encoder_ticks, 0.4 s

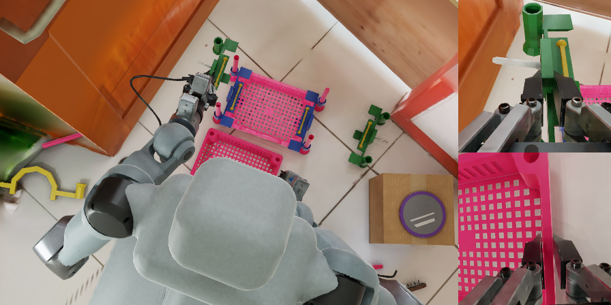R joints -65 53 -35 97 77 -8 38, 220 -57 25, 32 28 -90, -1 -96 -30, 11. L joints 92 -67 -18 -123 -28 30 -27, 414 210 283, 82 2 -57, 3 -100 1, 10. Camera 1 -3 1792, 15 6 -99, 37 -93 0
1303,2653,1652,3148,2927,1960,2475,11,3092,1281,1844,644,1731,2391,1738,10

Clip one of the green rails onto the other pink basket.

1296,2612,1661,3231,2943,1946,2509,0,3092,1281,1844,644,1731,2391,1738,0
